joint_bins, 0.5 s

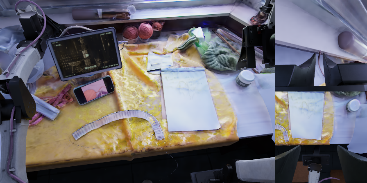R joints -11 85 111 -87 -6 -9, 275 -373 311, 50 1 -86, -1 -100 -2, 87. L joints -2 161 144 -1 9 -38, 738 262 92, 94 -19 -30, 4 -78 63, 16. Camera 1 0 711, 49 -8 -87, -13 -99 2

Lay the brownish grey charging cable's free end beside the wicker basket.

128 128 128 128 128 128 255 128 129 129 128 128 128 0
